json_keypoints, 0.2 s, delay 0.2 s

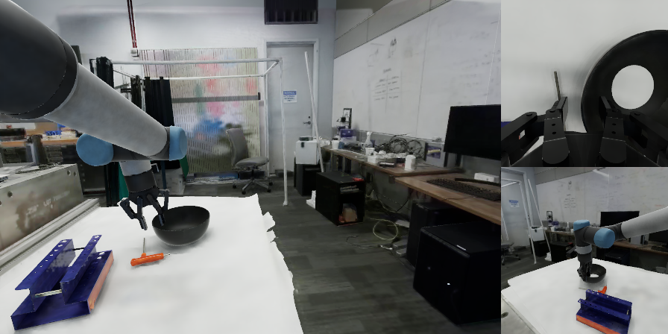R 766 118 67, 4 -13 -99, 34 -93 14, 38. Camera 110 -224 367, 97 7 -21, 6 -100 -4
{"arm": {"points": [760.7, 133.6, 186.1, 755.9, 145.2, 63.3, 775.5, 91.1, 71.1]}}

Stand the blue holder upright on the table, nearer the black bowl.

{"arm": {"points": [736.5, 142.3, 233.7, 731.0, 156.6, 111.2, 750.8, 102.1, 117.8]}}
